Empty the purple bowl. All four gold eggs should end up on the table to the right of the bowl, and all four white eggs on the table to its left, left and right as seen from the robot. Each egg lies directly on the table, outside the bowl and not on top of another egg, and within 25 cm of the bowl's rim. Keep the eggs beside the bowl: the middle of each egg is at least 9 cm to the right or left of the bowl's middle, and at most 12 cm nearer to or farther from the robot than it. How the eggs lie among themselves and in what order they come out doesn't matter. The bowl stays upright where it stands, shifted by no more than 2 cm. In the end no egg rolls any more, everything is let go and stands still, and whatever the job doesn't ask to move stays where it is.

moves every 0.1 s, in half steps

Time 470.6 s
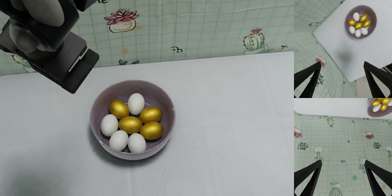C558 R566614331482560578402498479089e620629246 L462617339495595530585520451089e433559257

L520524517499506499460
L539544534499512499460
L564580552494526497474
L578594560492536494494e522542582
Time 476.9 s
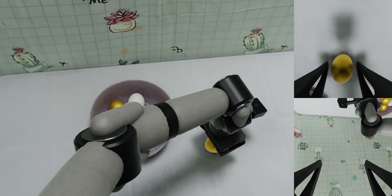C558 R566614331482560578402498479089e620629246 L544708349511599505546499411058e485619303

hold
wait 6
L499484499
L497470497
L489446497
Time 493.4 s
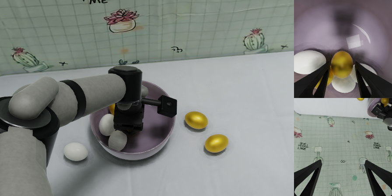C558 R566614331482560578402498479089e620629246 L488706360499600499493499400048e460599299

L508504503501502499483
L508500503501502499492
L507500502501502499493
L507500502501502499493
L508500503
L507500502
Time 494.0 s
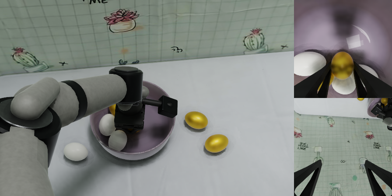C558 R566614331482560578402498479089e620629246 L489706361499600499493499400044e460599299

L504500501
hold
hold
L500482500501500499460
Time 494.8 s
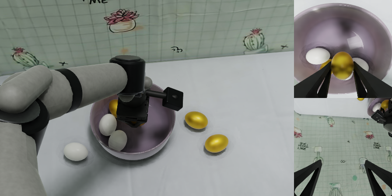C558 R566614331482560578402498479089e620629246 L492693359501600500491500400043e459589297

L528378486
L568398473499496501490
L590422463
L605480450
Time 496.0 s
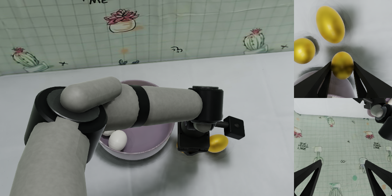C558 R566614331482560578402498479089e620629246 L524703344500600499495499400043e474600303

L506530500
L504514501500500500517
L501504501500500500517
L501500501500500500515
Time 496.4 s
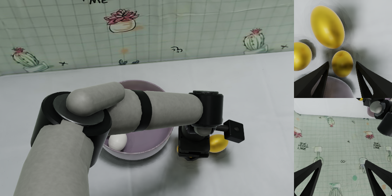C558 R566614331482560578402498479089e620629246 L525706344500600499495499400056e475602303

hold
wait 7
L500488500
L500476500
L497452500
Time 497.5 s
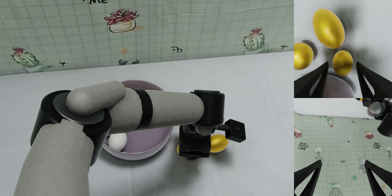C558 R566614331482560578402498479089e620629246 L526704344500600499494499400058e474600303

L496432501
L471418519500478497500
L450414532502458493500
L419434554504436490500
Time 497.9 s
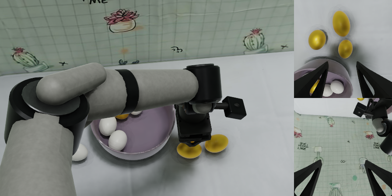C558 R566614331482560578402498479089e620629246 L524690347505600499507498400058e469593302

L402456565504424487500
L397482564504418484500
L393500562506418486500
L397514558506424489500
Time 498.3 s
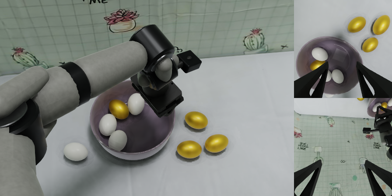C558 R566614331482560578402498479089e620629246 L507683361514598511558500419058e456598299

L402518557506432492500
L422518540503452494500
L443514528501472496500
L474506514501488499500
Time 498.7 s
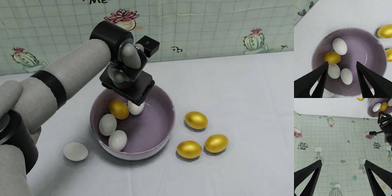C558 R566614331482560578402498479089e620629246 L489686371513597519584500445058e451604298

L493500507
hold
L503498500
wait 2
L504522507
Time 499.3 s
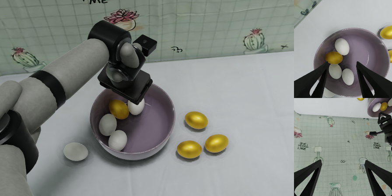C558 R566614331482560578402498479089e620629246 L489686372513597520584500446058e452605298

L508548514
L511564511
L517562506
L515550507
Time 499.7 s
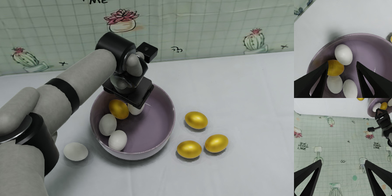C558 R566614331482560578402498479089e620629246 L490697375512597521585501447058e457610300

L513546507
L510538504
L510534502
L508524503
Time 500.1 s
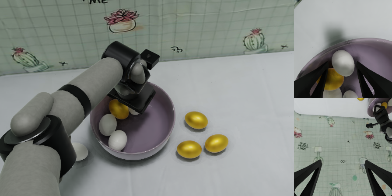C558 R566614331482560578402498479089e620629246 L491705376512597520584501447058e462614301

L508520503
L507510502499502499477
L504504499499502499477
L503500500499502499488
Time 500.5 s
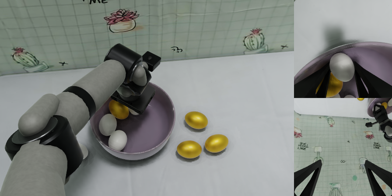C558 R566614331482560578402498479089e620629246 L492707377513597520584500446046e464615302

L500500500500502500490
L500500500500500500490
L500498500500500500490
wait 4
L496482496
L494466491
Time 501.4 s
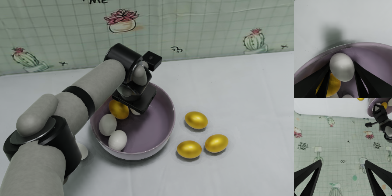C558 R566614331482560578402498479089e620629246 L493706376515597519584498446046e463615302

L475436488501502501490
L452416485500504503490
L414412481501508504490
L390418479501514504490
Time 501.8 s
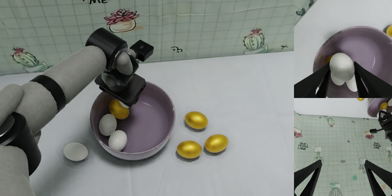C558 R566614331482560578402498479089e620629246 L484690372516597518580498441046e450605297

L373444473500516503490
L366460477501518501490
L377504477501518501490
L391540480501518501490
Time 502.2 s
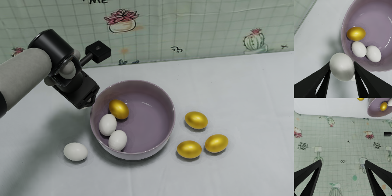C558 R566614331482560578402498479089e620629246 L462685368517597518573500432046e439595288

L428570484500514500490
L459588484499510499490
L486582489496506499490
L502570493
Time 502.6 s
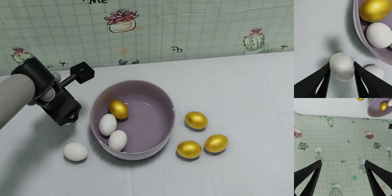C558 R566614331482560578402498479089e620629246 L450701365517597516568500427046e437602287

L510546499
L509534497
L504514501501502499516
L503504503501502499516
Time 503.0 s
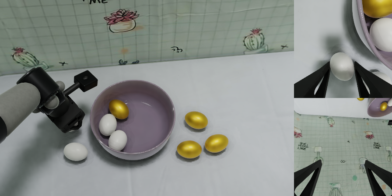C558 R566614331482560578402498479089e620629246 L451707365518597515567499426054e439606288

L503500503501500499512
hold
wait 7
L496488499
L493474496
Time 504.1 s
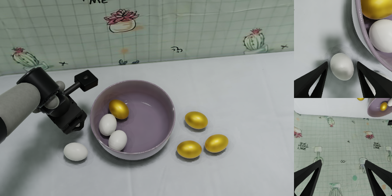C558 R566614331482560578402498479089e620629246 L452706365519597515567499426060e438605288

L492450491499502501490
L489426491500506503490
L504432484497540503495
L520444480496570504500
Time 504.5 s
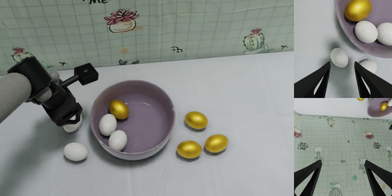C558 R566614331482560578402498479089e620629246 L453695362522597510551498414050e436597285

L531460481496584504500
L537464486496586504500
L531474486494584506500
L531480489496584507500
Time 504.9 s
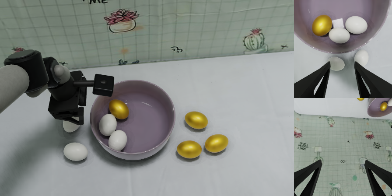C558 R566614331482560578402498479089e620629246 L460690359522597496499496400050e437592285

L528484489498584507500
L528486489498584507500
L530486490497584508500
L533486493498584507500
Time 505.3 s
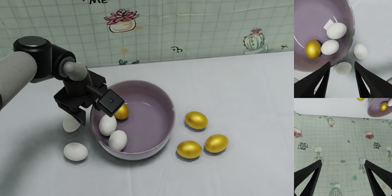C558 R566614331482560578402498479089e620629246 L465687356511598483441493419050e442593290

L537490492498584507500
L535492491500584508500
L537496489501584507500
L544496491503584506500
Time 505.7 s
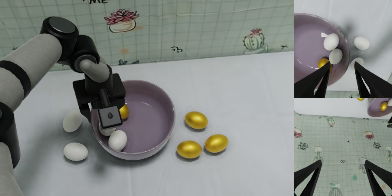C558 R566614331482560578402498479089e620629246 L473685354492598482404488477050e451595296

L548496492504582504500
L551498489503584503500
L552506488503576500500
L554514487503566500500
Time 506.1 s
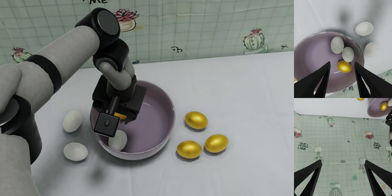C558 R566614331482560578402498479089e620629246 L480684353483598492405485526050e455597299

L530514488500536500500
L513508493499510499500e507500502
Le506490500
L496498504
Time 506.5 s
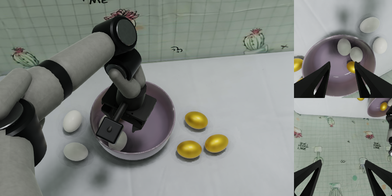C558 R566614331482560578402498479089e620629246 L485687350482598493411487543050e455600299

L498496507
L500496508
L500498506
hold
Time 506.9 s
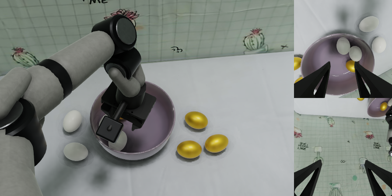C558 R566614331482560578402498479089e620629246 L485686351482598494410486542050e455599299

hold
hold
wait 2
L493524496500490500500
L485548490500480500500
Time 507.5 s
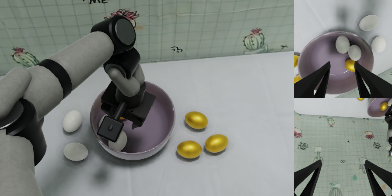C558 R566614331482560578402498479089e620629246 L485688352483598495408486538050e455600299

L482560484499480501500
L480566483497484500500
L485558487497492500500
L487554487e506526500
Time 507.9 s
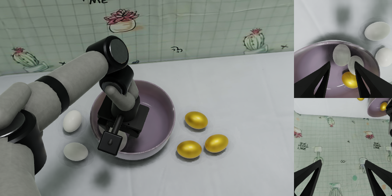C558 R566614331482560578402498479089e620629246 L481699350482598493406485529050e454605299

L496544490e507520502
L499536493
L503528494
L503524492
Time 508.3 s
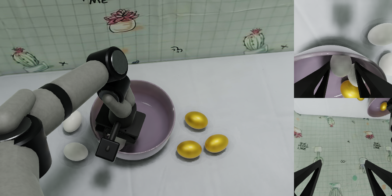C558 R566614331482560578402498479089e620629246 L480705349482598493406484530050e455608299

L504516493499498499485
L504508496499498499485
L501506496499500499492
L501504496499500499493
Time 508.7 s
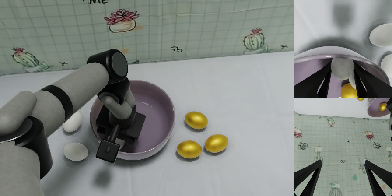C558 R566614331482560578402498479089e620629246 L480706350482598493406485529043e455609299

L503504494499500499493
L503504494
L503504494
L503504494
L501504496
L501504496
L501504496
L500504494
L501504496
L501504496
L506484497497500500460
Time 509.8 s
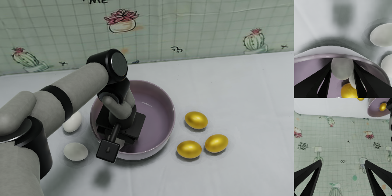C558 R566614331482560578402498479089e620629246 L480706350482598493406485529043e455609299

L507466499
L503426509
L494392517504502504490
L453388518507504504490
